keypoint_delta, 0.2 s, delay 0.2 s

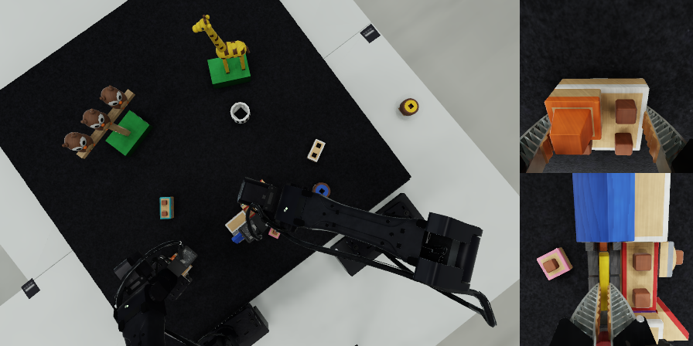R 19 748 -67, -21 95 -21, -63 4 78, 7. L -244 810 -237, -2 100 2, 76 2 -64, 63. Camera 833, 0 100 6, 100 0 0

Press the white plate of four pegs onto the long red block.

R500507500499500505508500494 L500500500484500513516500487
